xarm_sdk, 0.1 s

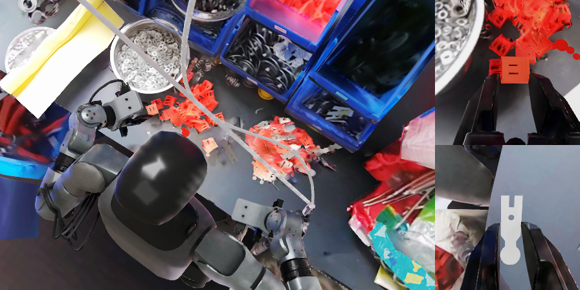R 107 -162 44, -10 32 -94, 96 28 -1, 17. L 155 197 59, 62 -41 -67, -55 -84 0, 25. Camera 34 -104 1324, 12 9 -99, 60 -80 0
right.set_servo_cartesian([107.2, -162.0, 43.5, -179.5, -19.7, 106.3])
right.set_gripper_position(175)
left.set_servo_cartesian([155.1, 196.9, 58.9, -179.8, -48.0, -33.5])
left.set_gripper_position(258)

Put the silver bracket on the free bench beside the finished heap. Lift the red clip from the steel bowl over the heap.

right.set_servo_cartesian([86.7, -184.9, 59.3, -180.3, -25.8, 102.4])
right.set_gripper_position(97)
left.set_servo_cartesian([163.6, 173.0, 80.9, -180.5, -49.7, -39.6])
left.set_gripper_position(185)
